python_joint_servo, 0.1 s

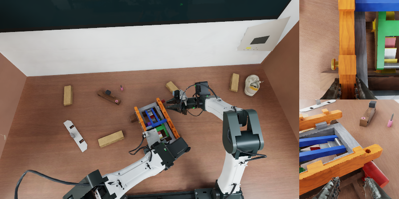R joints 2 122 75 -15 -68 -59, 431 -80 113, 15 93 -34, 99 -17 -1, 25. L joints -61 97 62 -49 -31 -79, 228 22 107, 49 17 -85, 34 -94 1, 14. Camera 57 43 865, 48 -3 -88, -7 -100 -1
right.servo_j([0.033, 2.124, 1.304, -0.256, -1.187, -1.030])
right.gripper.move(0.025)
left.servo_j([-1.062, 1.695, 1.089, -0.864, -0.540, -1.381])
left.gripper.move(0.014)

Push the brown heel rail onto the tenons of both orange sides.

right.servo_j([0.042, 2.116, 1.283, -0.220, -1.172, -1.002])
right.gripper.move(0.000)
left.gripper.move(0.000)
